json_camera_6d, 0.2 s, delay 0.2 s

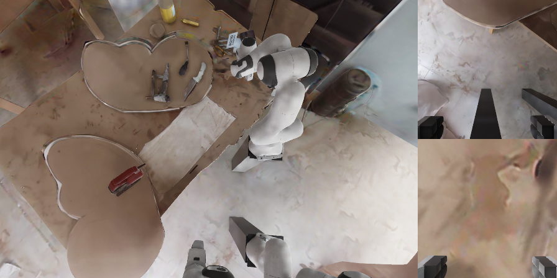R 229 -452 1357, 7 22 97, -32 -92 23, 76. L -47 533 879, 1 24 97, 7 -97 24, 78. Camera 1289, 0 -25 -97
{"right": {"position": [0.229, -0.452, 1.357], "rotation": [-0.945, 0.328, -0.008, -0.321, -0.918, 0.233], "gripper": 0.076}, "left": {"position": [-0.047, 0.533, 0.879], "rotation": [-0.998, -0.061, 0.027, 0.066, -0.969, 0.239], "gripper": 0.078}}

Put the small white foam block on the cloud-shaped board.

{"right": {"position": [0.408, -0.377, 1.356], "rotation": [-0.983, -0.175, 0.059, 0.185, -0.953, 0.241], "gripper": 0.076}, "left": {"position": [-0.048, 0.533, 0.879], "rotation": [-0.998, -0.061, 0.027, 0.066, -0.969, 0.239], "gripper": 0.078}}
